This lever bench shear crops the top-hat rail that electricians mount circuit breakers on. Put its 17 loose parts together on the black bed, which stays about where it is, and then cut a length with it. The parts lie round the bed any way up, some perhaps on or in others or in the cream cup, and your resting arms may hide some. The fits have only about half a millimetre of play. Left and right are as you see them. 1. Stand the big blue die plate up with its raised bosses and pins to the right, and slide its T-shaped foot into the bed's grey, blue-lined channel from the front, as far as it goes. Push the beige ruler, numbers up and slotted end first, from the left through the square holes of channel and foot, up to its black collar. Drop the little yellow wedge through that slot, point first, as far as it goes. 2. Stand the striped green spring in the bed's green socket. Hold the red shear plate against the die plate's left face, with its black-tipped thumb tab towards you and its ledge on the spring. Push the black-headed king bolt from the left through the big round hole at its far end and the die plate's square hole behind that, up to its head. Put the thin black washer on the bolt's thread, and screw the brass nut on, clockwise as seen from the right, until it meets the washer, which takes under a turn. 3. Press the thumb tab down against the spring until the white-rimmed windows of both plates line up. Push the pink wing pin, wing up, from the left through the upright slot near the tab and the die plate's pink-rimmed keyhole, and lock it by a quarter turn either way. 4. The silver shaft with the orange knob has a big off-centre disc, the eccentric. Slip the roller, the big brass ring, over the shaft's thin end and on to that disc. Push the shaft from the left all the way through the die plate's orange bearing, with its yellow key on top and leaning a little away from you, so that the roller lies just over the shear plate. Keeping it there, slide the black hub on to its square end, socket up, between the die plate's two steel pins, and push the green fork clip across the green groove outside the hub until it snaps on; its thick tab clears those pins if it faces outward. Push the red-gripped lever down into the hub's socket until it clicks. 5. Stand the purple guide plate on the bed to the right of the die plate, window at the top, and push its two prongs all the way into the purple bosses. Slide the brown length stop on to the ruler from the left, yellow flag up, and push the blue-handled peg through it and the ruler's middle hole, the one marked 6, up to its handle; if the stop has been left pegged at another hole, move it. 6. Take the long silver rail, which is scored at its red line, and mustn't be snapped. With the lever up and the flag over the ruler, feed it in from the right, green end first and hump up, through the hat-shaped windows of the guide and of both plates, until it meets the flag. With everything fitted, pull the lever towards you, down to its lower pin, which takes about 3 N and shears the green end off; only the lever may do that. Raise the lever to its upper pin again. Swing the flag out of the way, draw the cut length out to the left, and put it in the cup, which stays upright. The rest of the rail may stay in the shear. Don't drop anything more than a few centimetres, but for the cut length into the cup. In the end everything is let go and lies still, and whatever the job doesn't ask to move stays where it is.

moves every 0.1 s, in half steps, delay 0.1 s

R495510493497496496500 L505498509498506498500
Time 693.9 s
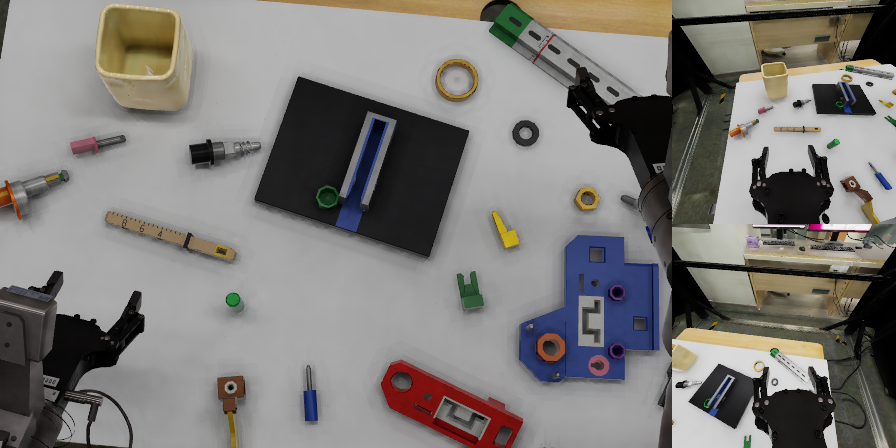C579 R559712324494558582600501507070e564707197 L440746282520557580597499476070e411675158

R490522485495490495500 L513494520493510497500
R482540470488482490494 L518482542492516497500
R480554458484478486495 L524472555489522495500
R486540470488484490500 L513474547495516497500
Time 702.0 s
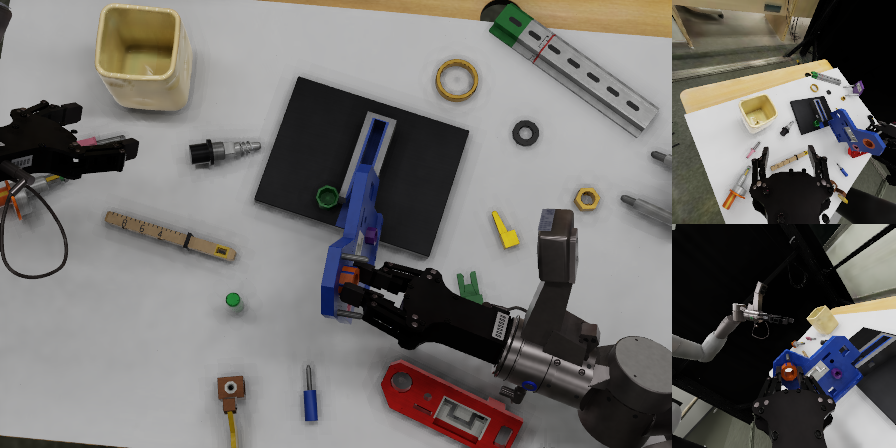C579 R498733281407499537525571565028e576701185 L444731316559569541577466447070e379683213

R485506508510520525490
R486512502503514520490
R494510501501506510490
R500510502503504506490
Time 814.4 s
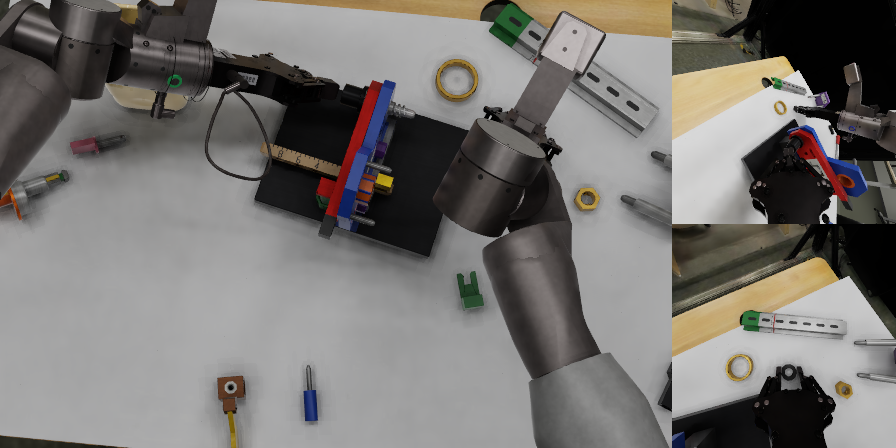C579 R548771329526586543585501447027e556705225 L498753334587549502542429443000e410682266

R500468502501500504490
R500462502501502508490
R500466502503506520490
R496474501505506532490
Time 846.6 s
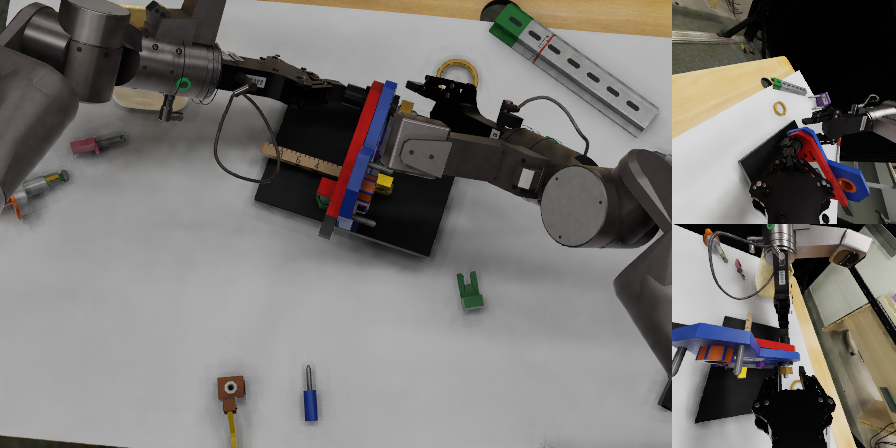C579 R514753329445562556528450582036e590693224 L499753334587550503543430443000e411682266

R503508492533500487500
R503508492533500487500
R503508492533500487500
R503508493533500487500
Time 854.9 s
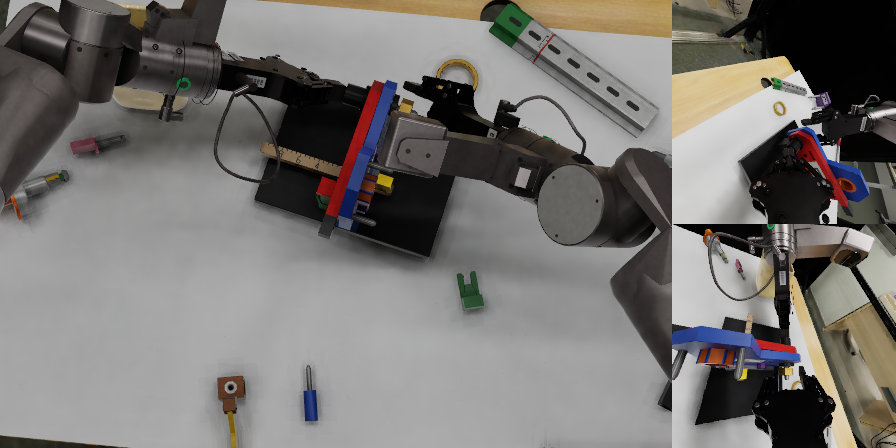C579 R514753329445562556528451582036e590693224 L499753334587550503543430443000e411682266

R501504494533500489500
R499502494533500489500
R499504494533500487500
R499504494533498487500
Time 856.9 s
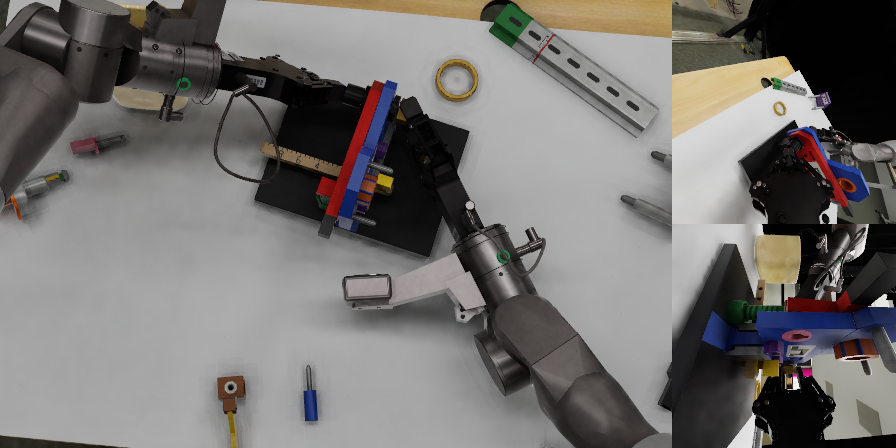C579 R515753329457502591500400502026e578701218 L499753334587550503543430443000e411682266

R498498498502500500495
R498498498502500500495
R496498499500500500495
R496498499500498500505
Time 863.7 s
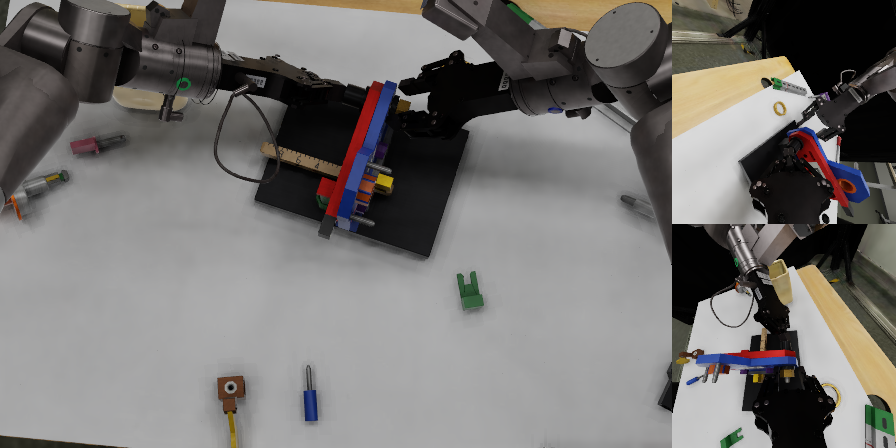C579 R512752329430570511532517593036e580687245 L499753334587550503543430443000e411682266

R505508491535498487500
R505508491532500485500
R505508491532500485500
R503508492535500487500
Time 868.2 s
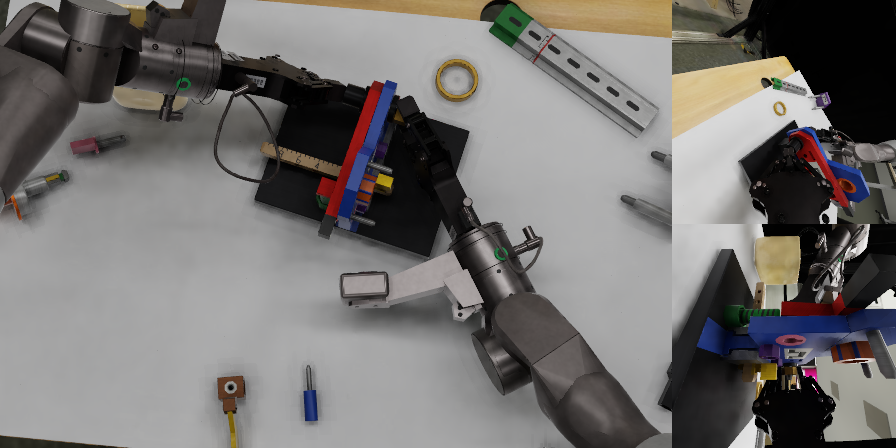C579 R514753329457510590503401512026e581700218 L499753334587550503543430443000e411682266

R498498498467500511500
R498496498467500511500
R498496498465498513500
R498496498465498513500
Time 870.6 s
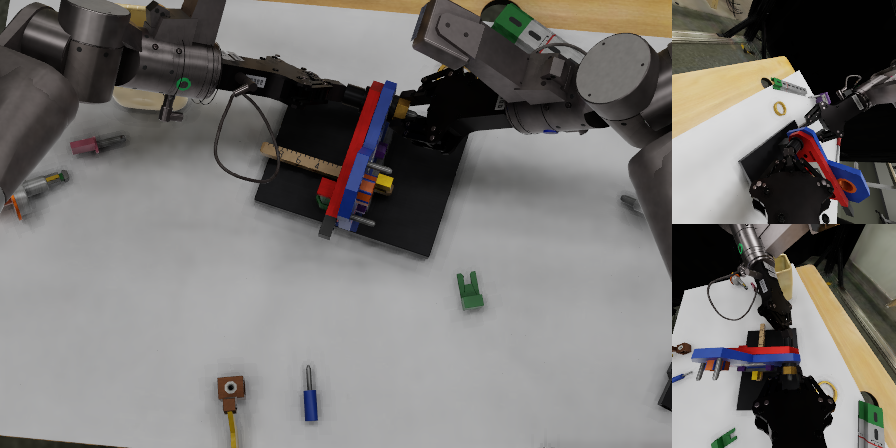C579 R513753327430571510532519593024e580688244 L499753334587550503543430443000e411682266

R494496503464500513500
R500500500500500500505
R500500500500500500500
R501500494492500503500
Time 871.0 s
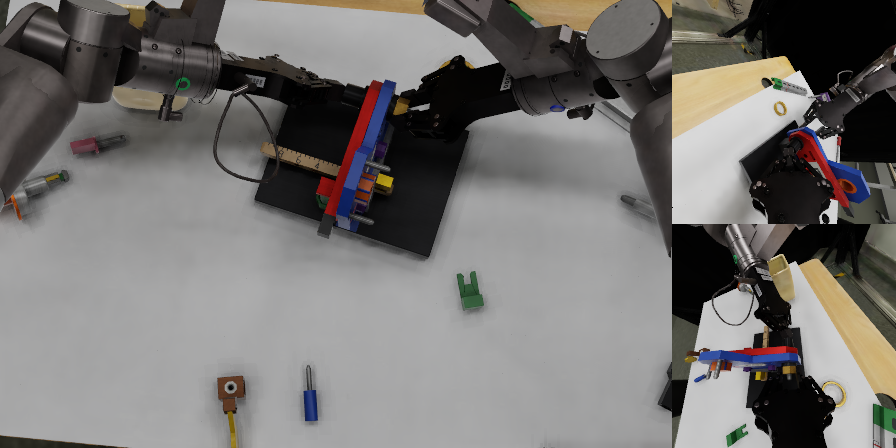C579 R513753327427569502531530590023e576685250 L499753334587550503543430443000e411682266

R500500498494500503500
hold
hold
hold
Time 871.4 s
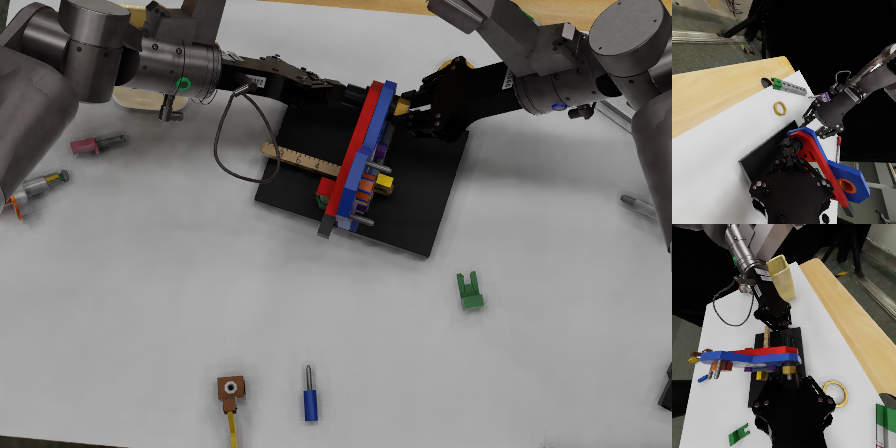C579 R513753327427568501531532590023e576685250 L499753334587550503543430443000e411682266

R500500498498500500514
R500500498498500500514
R500498498500500500510
hold
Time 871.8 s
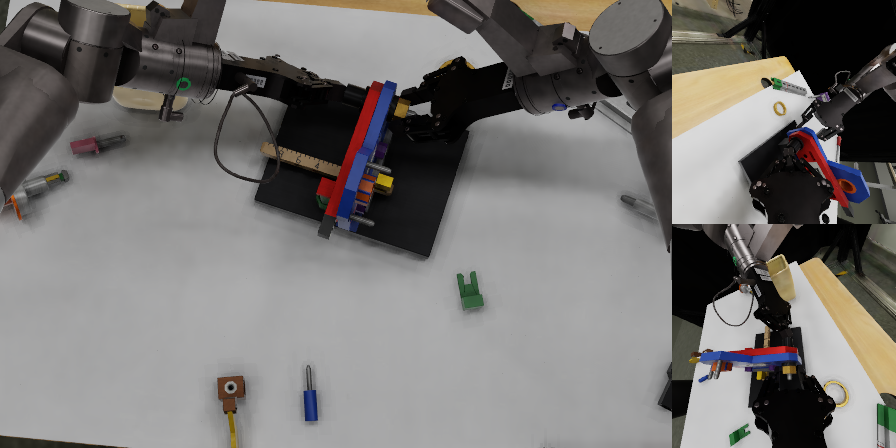C579 R513753327427568500531533589035e576685250 L499753334587550503543430443000e411682266

hold
hold
hold
R502504500516500496500
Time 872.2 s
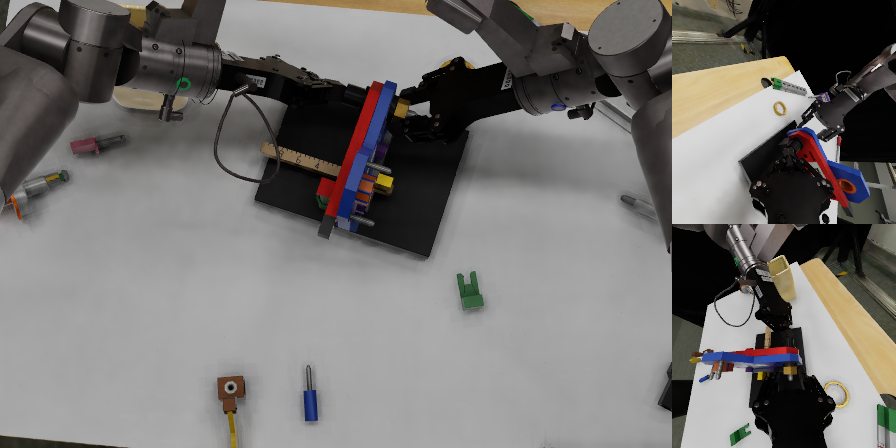C579 R513753327427568500531532589035e577686249 L499753334587550503543430443000e411682266

R500504500531500492500
R499504492535500489500
R501504492535500489500
R499502494535498489500
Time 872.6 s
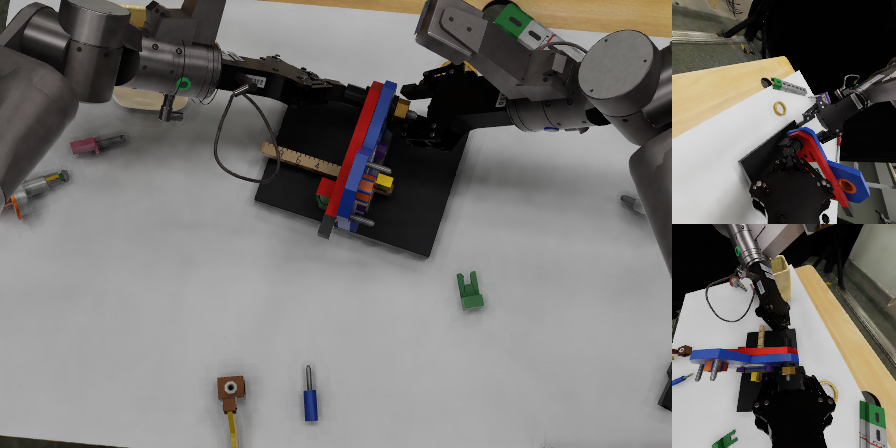C579 R513754328432571519533507594035e583689241 L499753334587550503543430443000e411682266

R499502494535498487500
R499500494535498487500
R499502492535498489500
R499504492535500489500
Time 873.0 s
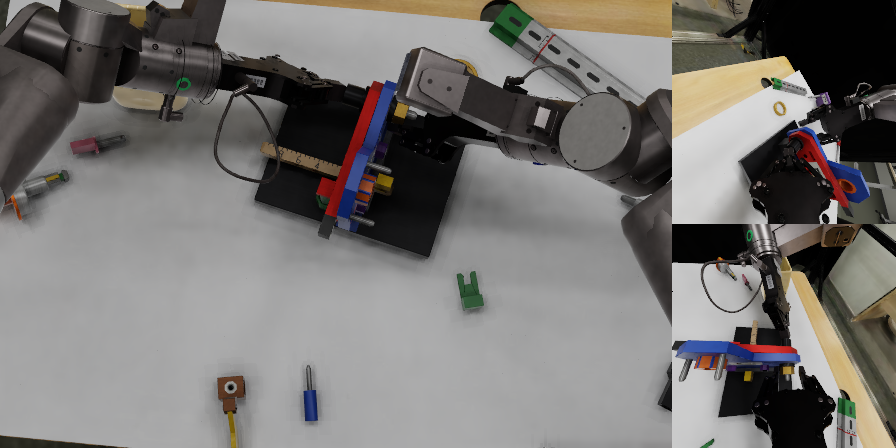C579 R513753328439569538533479592035e587692232 L499753334587550503543430443000e411682266

R499506492535500487500
R499504492535498487500
R497504492535498489500
R499506492535498489500
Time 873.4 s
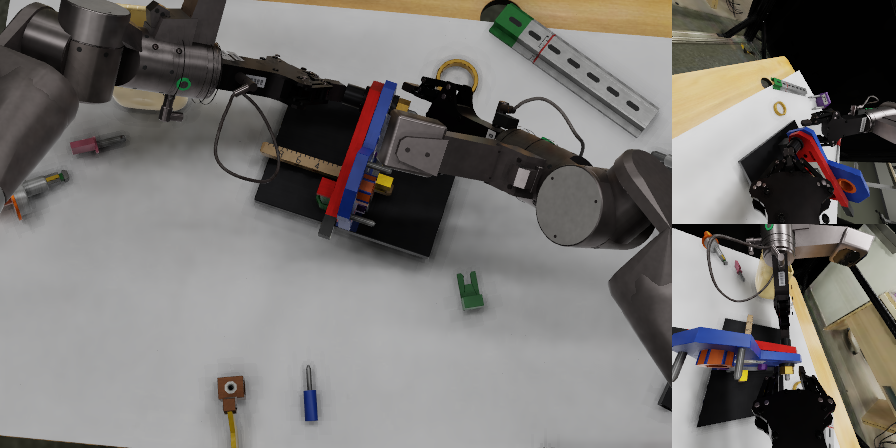C579 R513753329445562556530452582035e590693224 L499753334587550503543430443000e411682266

R499506492535500487500
R499506492533500487500
R497504492533498489500
R497506492519498493495
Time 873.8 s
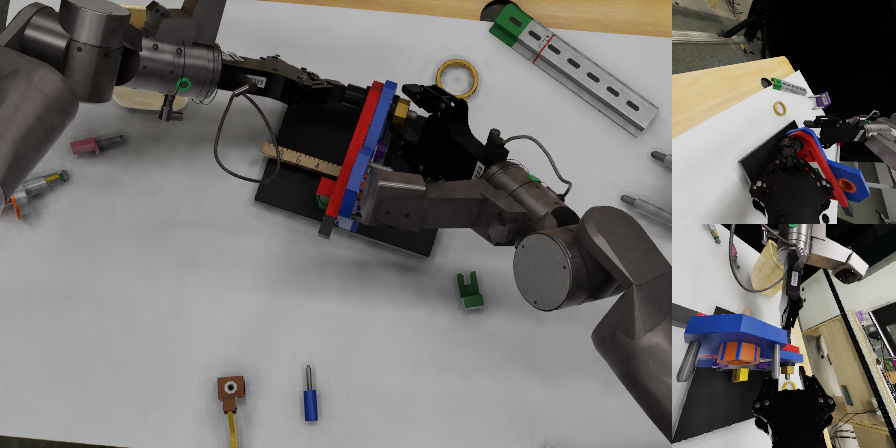C579 R513753329450549571525429566036e590694219 L499753334587550503543430443000e411682266

R499508492504500497495
R500502500500500500490
R500500500500500500490
R498500500500500500490
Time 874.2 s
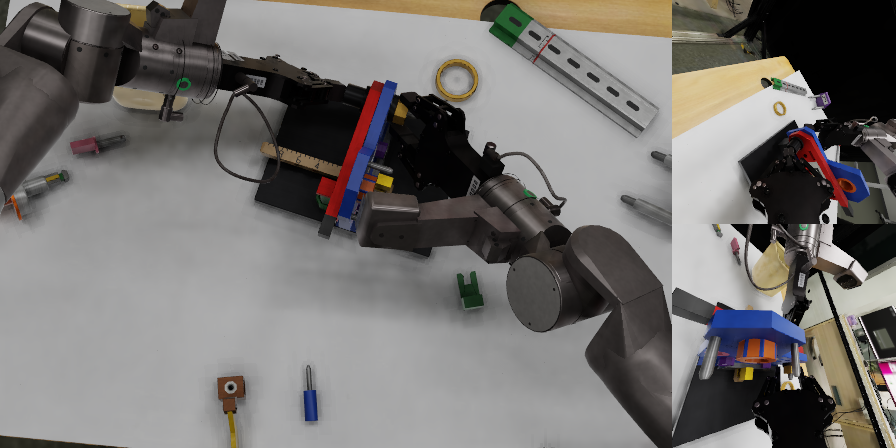C579 R513754328450549572524428565025e590695218 L499753334587550503543430443000e411682266

R498502500500498500490
R498502498500498498490
R498502498498500498495
R498502498498500500495
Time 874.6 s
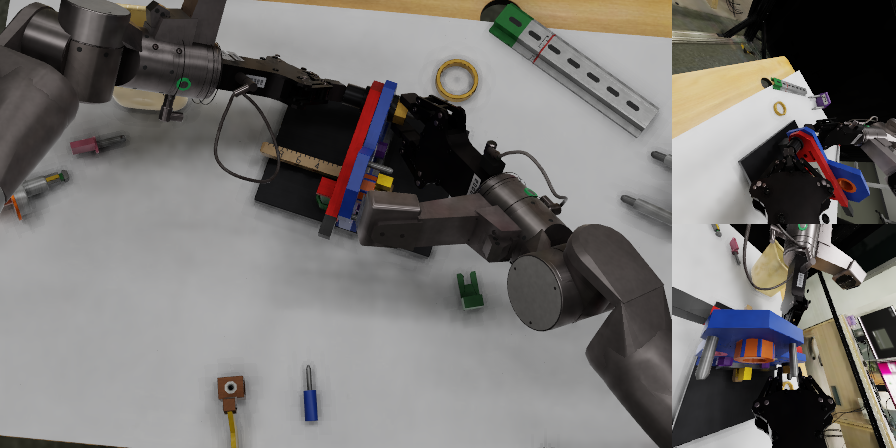C579 R514754328451549572524428565023e590695218 L499753334587550503543430443000e411682266

R498502498500498500495
R498502498500498500505
hold
hold
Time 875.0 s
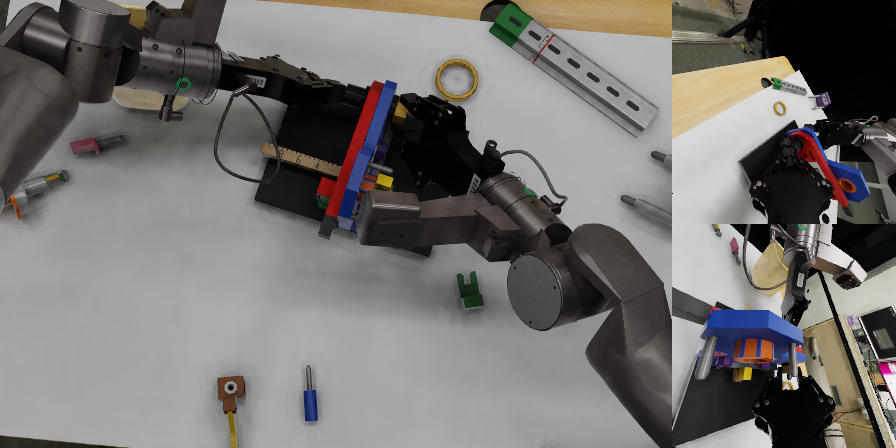C579 R513754328450549572524428565023e590695218 L499753334587550503543430443000e411682266

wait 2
R498502498484500504500
R497502496469500510500
R500500500500500500500
R500500500500500500500
R499504496490500503500
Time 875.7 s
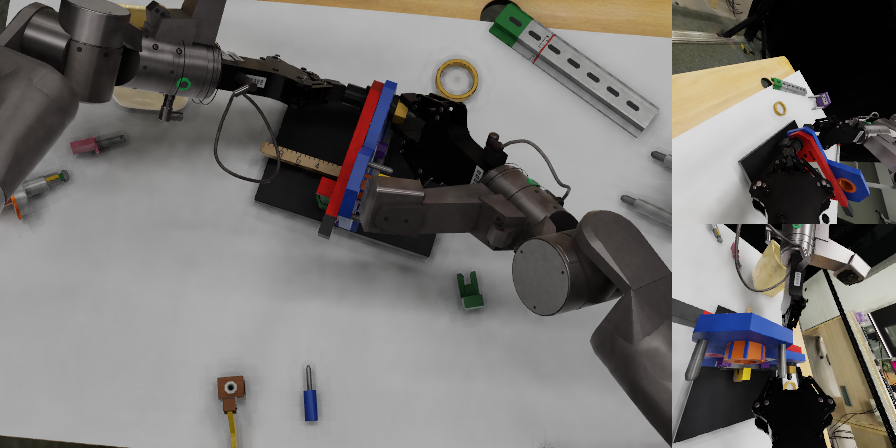C579 R513754328449553568526435571023e590694219 L499753334587550503543430443000e411682266

hold
hold
hold
R500500498498500500514
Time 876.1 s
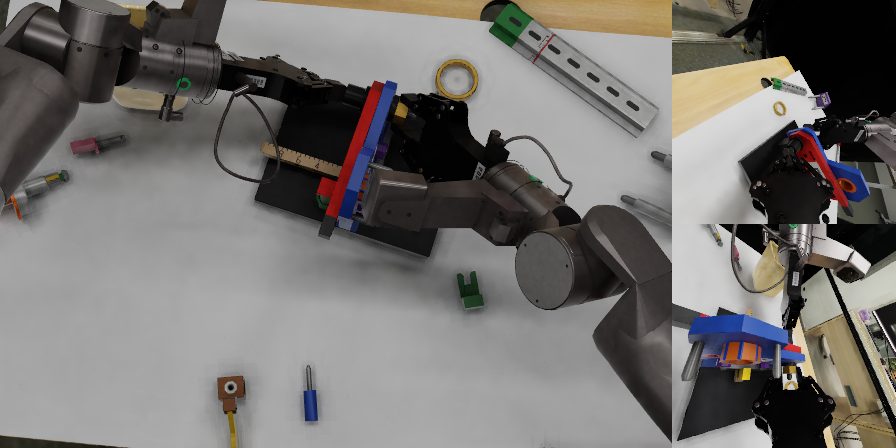C579 R513754328449554566526436572023e590694219 L499753334587550503543430443000e411682266

R500500498500500500514
R500500500500500500510
hold
hold
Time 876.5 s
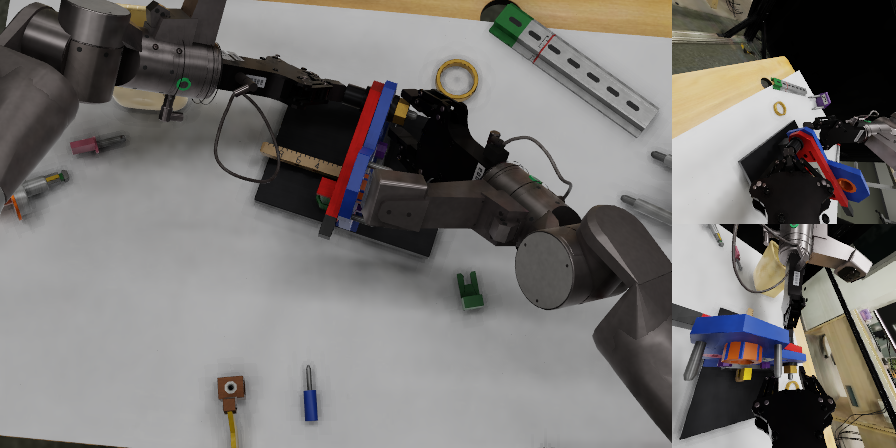C579 R513754328449555566526437573035e591694219 L499753334587550503543430443000e410682265

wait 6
R505492493 L492496499
R510488486 L484490500
R519482477 L468484501
R526478470 L460480502
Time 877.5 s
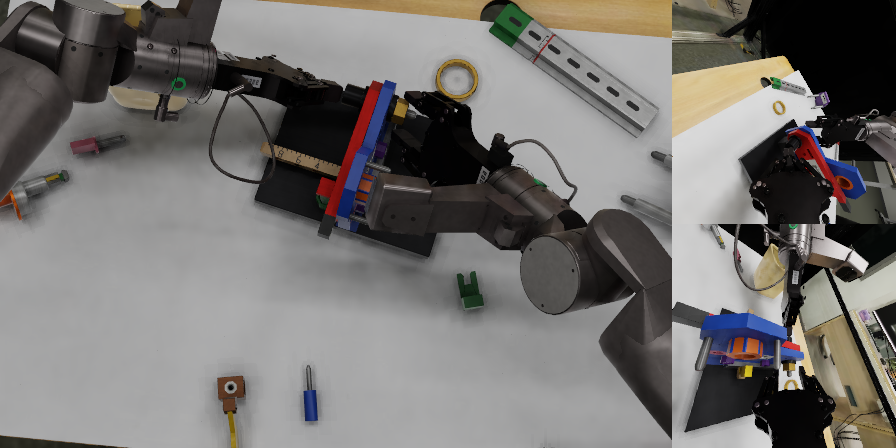C579 R515751325448555566526437573035e593693217 L497751333587550502542430443000e407681264

R526480472491508507500 L451466499509502505514
R527484474484516512500 L447454495517504508506
R521486479486514512500 L451456497517504506500
R523486480486512512500 L447468494517506506500
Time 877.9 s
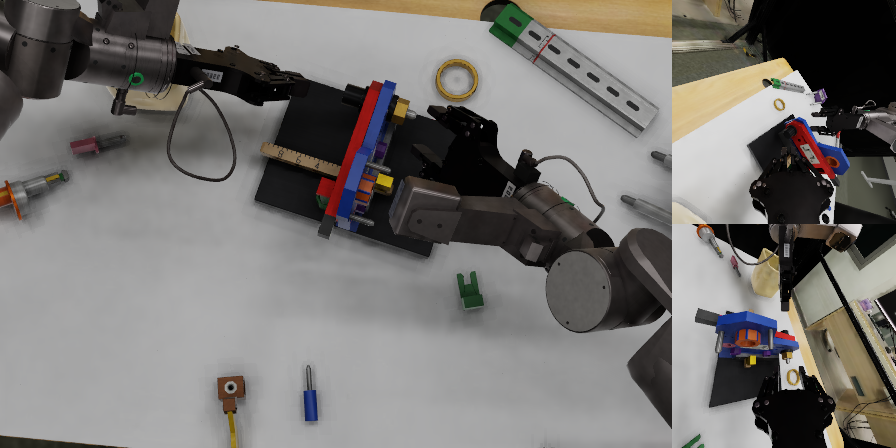C579 R520747320450556566536445575035e597690212 L487744332585552505543436436003e397677261

R530486482484514512500 L436474491517506508505
R532484481484516512500 L430476488515504508506
R534484481484516512500 L427484486515504506509
R538484480484514512500 L427488486515506506506
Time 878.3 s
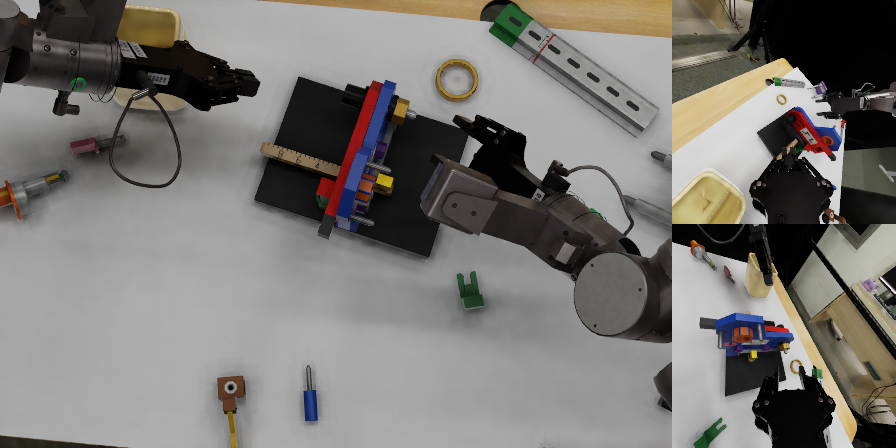C579 R526744317451559564550459576035e600688207 L474739330583555508543446428008e387672255

R540484482484514512500 L425492486515504506500
R542484482484516512500 L425498484515504506506e464486461
R542484482484516512500 L423504483513504506506e468488460
R542484482484514512500 L425502486513502504500
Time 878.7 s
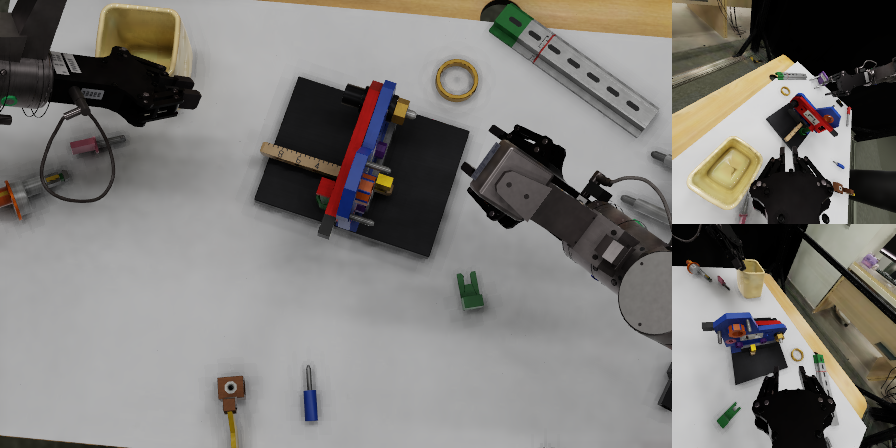C579 R534740313452562562561474574035e604685203 L460738327581557511542456421015e379668249

R544484482484514512500 L425508486513504506506
R544486484484514512500 L425512484513504508506
R542486484484514512500 L425514486513504508500
R542486486484516512500 L427520482513504506505
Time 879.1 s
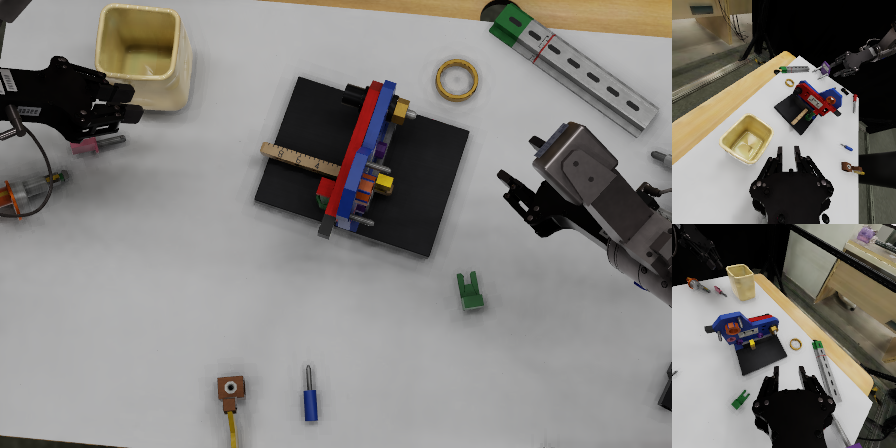C579 R542737310452565559571489570035e607681198 L446739324579559514540466415021e374664243

R540488486484516512500 L427526484515504506500
R538488486484514512500 L425530482513504508500
R536488487484514512500 L429536484516504510500
R537490489484516512500 L433544485518504510500
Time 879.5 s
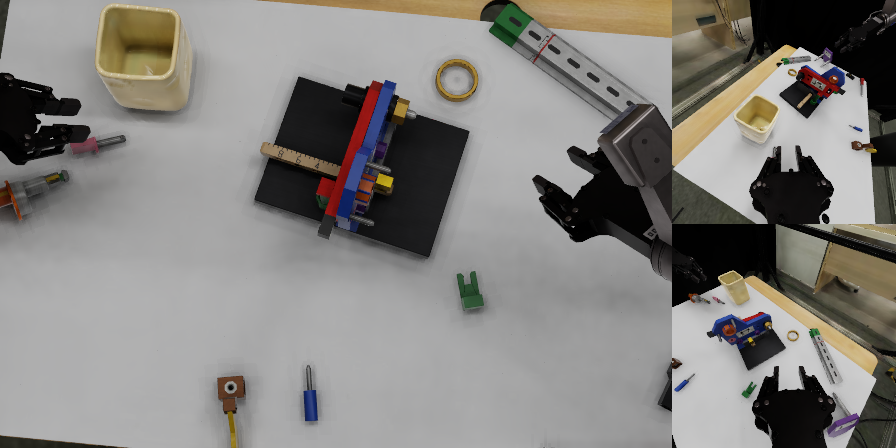C579 R550734308451567556578505562035e608678195 L432744322578560518538479410025e371662239

R533490489484514512500 L437548485515504508500
R519494493491508505500 L458530492509502505500
R518496495491510505500e493508493 L477534497509502507500
R515498494485512510500e491512493 L488540500513504506500
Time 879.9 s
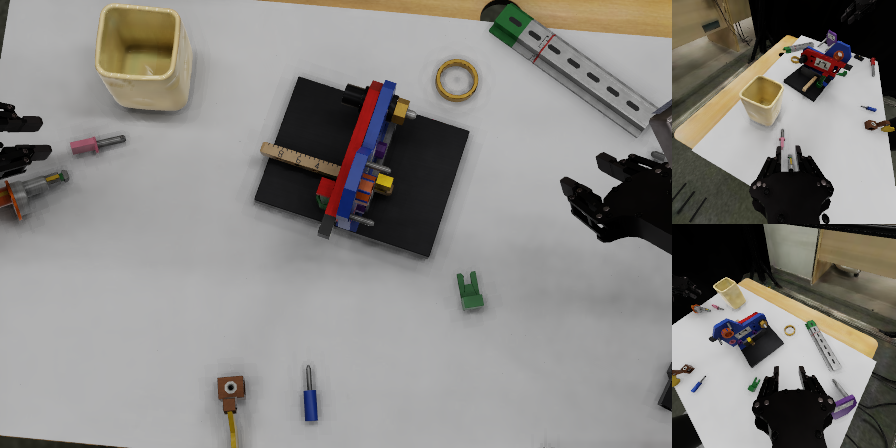C579 R554733306452569554583515554035e609678193 L424750320575562523536490407025e371663237

R516494496488512512500 L487544496511504505500e512528496
R514496498491510509500 L487536496509504505500e510526497
R510498499495506505500 L492520501507500503500
R506500499493506505500 L501514504
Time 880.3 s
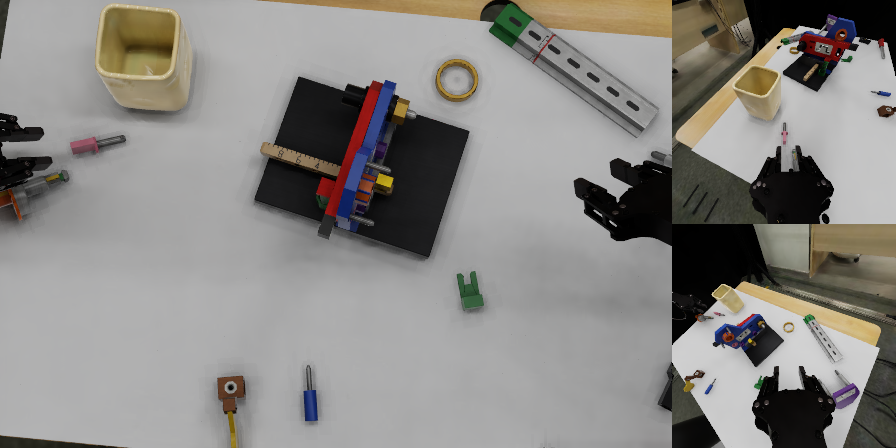C579 R557731305450570552584524548035e607679193 L422757319574562525534497406025e373667237

R504500499491508505500 L505514505504500501500
R506498501493508505500 L507514505
R504496501495506507500 L505514503
R504498501495506505500 L505514503502502502500
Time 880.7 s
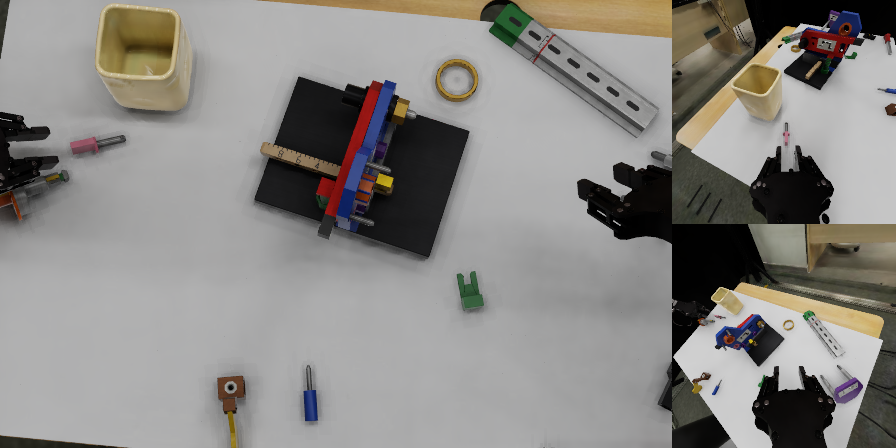C579 R557731305450570550585531542035e606680193 L424760320574562526534498406025e374669237

R504500501495506505500 L505514503
R504498501495506505500 L505512503
R504500501496504503500 L503506504
hold
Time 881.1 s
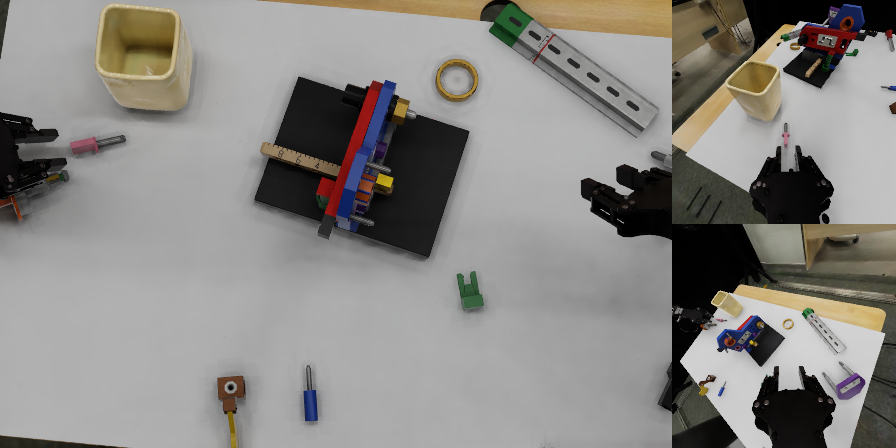C579 R558731305449571549586535538035e606681193 L425762320574562525533499406025e375670238

hold
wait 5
L509510505502504498500
L515516508502506498500
L518518510500506498500
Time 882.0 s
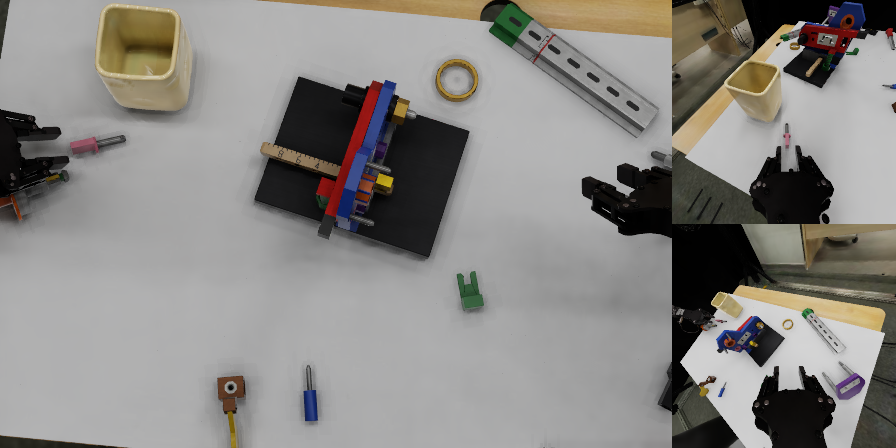C579 R558731305449571549586535538035e606682193 L426764321575562524531500405025e377672240

L509508507
L509506505
L508508503
L512510502
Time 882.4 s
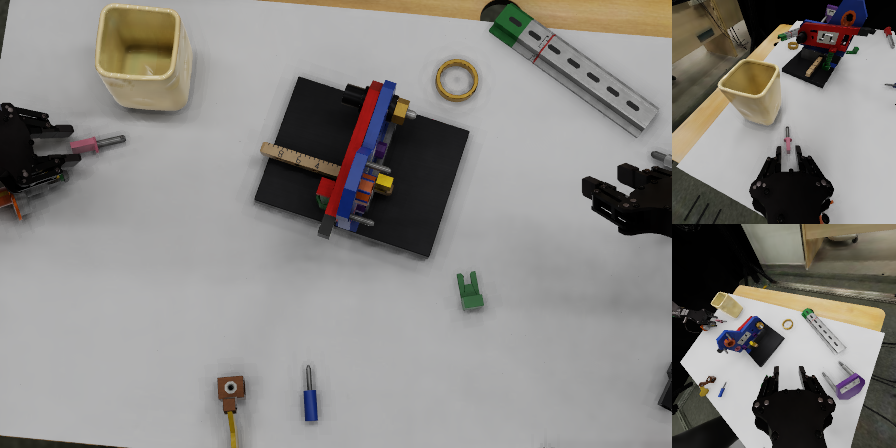C579 R558731305449571549586535538035e606682193 L428766323576561523529500404025e379675242

L510508503
L510508503
L508508503
L504504501500500500474
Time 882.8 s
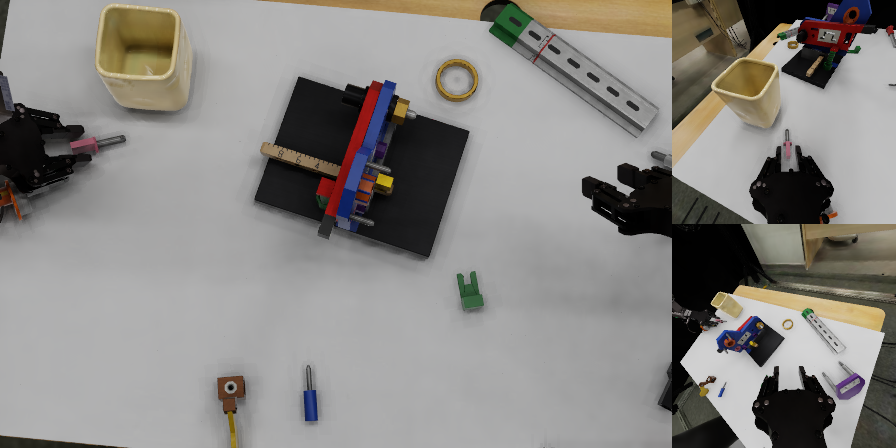C579 R558731305449571549586535538035e606682193 L431767323576561523529500404025e381676243

L502500502500500500474
L500500500500500500486
L500500500500500500494
L500500500500500500494
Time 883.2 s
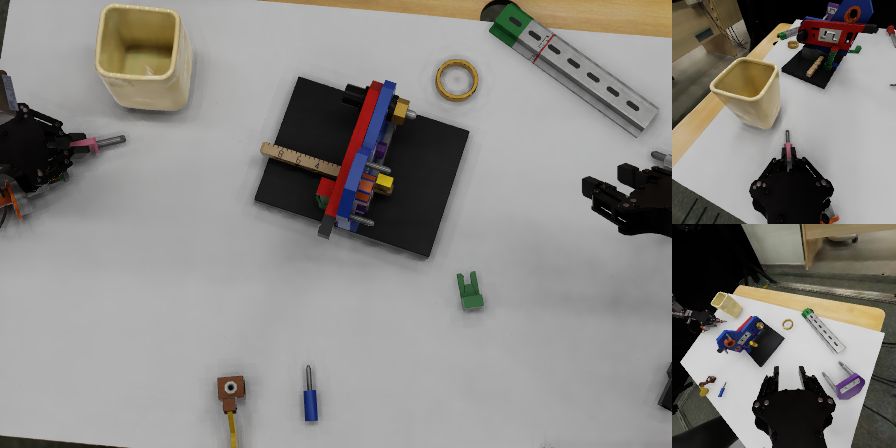C579 R558731305449571549586535538035e604683193 L431767323576561523529500404007e381676243

L500500500500500500494
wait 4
R490498497498506498500 L500490500
R477498497495512497500 L500480500
R447492494496510499490 L504470499
R428490490496510501490e458542502 L508466499500502498494
R438488493498506502493e474524504 L508472499
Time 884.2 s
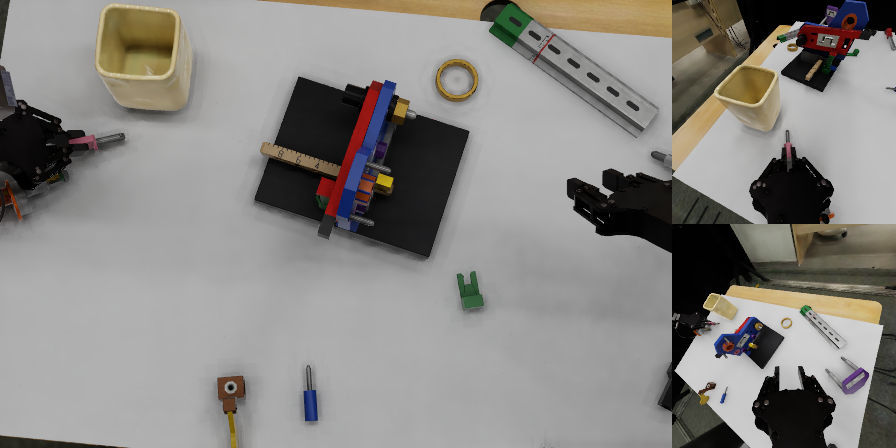C579 R551731304457574551590534528028e598689193 L432763323576561522529499404007e379674242

R438492491498504500489 L528484496501508496494
R432492492497508496490 L551488493501516494494
R416488490498506500494e441542510 L567490490499520494494
R443488496e485512510 L540494496499510496494
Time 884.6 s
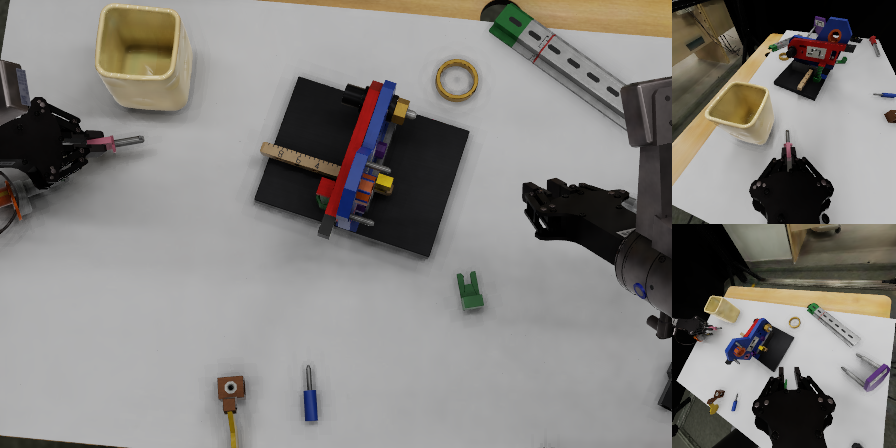C579 R538730302461576552592533522018e588697194 L440760321579559515520499402007e380674244

R449494495500502500492 L540492494499512496494
R440498492498506498492 L555490488499518496494
R415492488496506503495 L571486488501520494494
R445492494e480512513 L543490492501512494494
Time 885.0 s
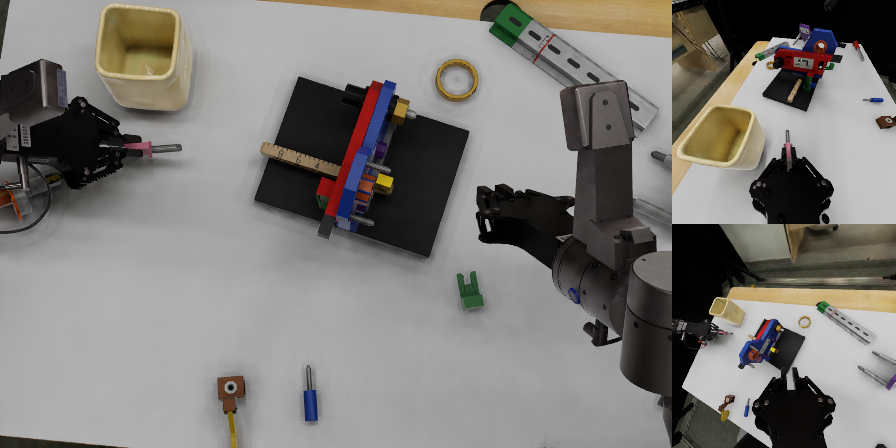C579 R528730301465578552593531517010e580701196 L450759319582557507509498400007e383676247

R443492494500502502500e490506516 L543490488501514496494
R444500492499506496500 L552490484499518496494
R417498488496504501500 L570484482499522494494
R444496492 L543490490501514496494
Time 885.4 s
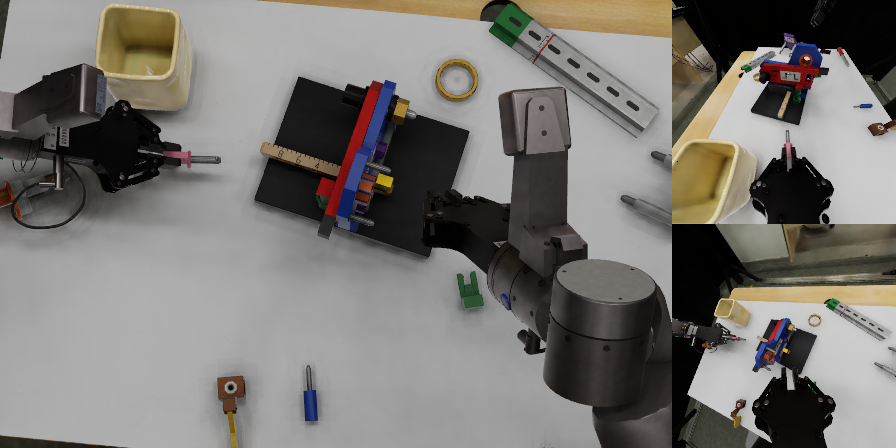C579 R516729300468579552594530513010e572705198 L461757316584554496497498400007e387678250

R445498494498504502490e493504521 L541488488501514496494
R438506493498508498490e492504525 L550488481499520496494
R425510486497504496500 L566482480501524496494
R448504491 L539488490502514498494
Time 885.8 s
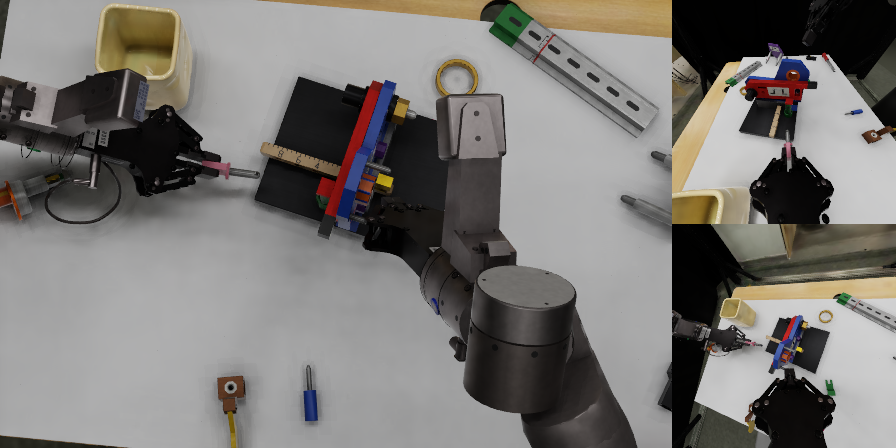C579 R505730298471580552595530508000e565707202 L471755313584552486484499401007e391679254

R457510494496504501500 L533488489502512498494
R463518497496510499500e476504514 L534488483500514498494
R454516492496508499500e480502513 L540486484501514496494
R467514493497506496500 L533488487502512498494
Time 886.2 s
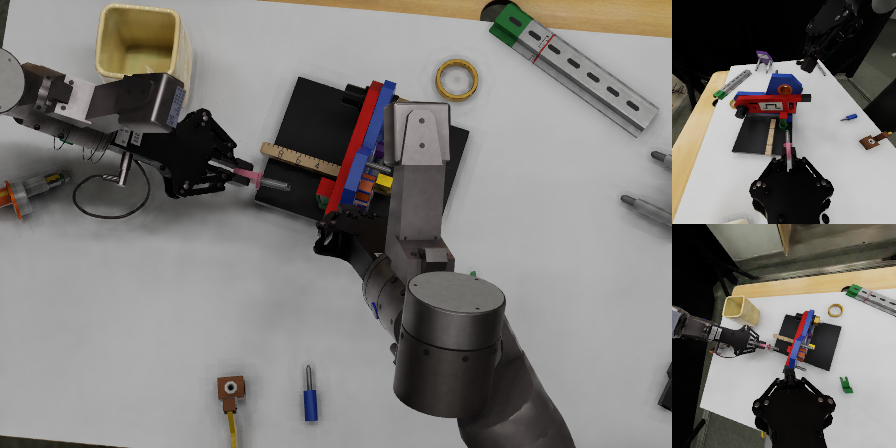C579 R497733297474582552596529502000e559708203 L478752311584551479476500403007e395680257

R477506497 L519494491500508498494e507490517
R490512497 L515494494500506498494e504488516
R498516500 L511500494
R498518498500502500500 L515496494500504500494
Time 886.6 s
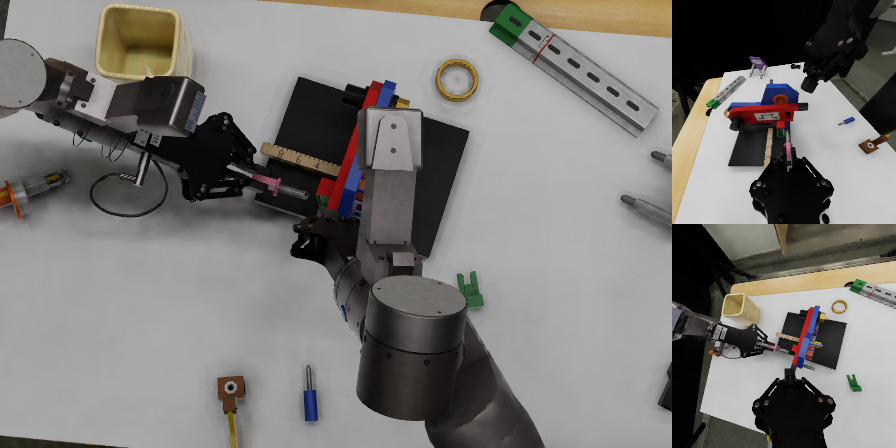C579 R494735297475582552596529500000e557708204 L481752309583550475472500404007e397679259

R498518498 L515496494
R497518496 L515496494
R499518496498500498500 L513496494500504500494
R499516496 L513496494e504488514
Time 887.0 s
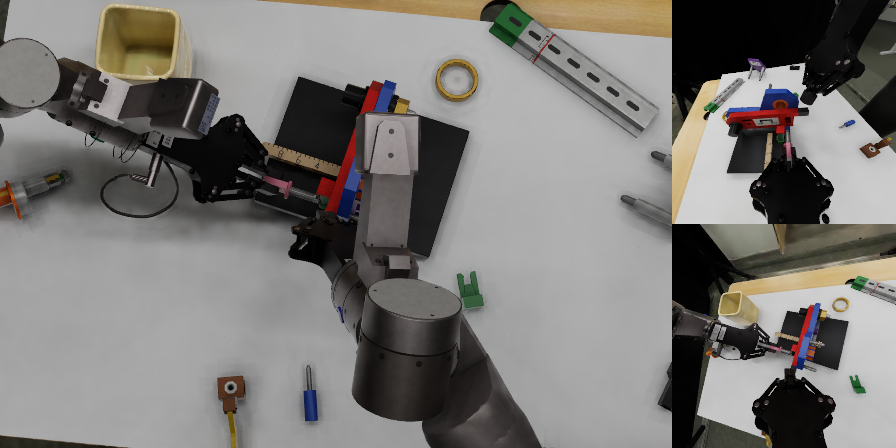C579 R494738297476582552596529499000e558708204 L484751308582550474470500405007e397678260

R498510498 L510498497e500486514
R498504498e491500491
Re491500491
hold
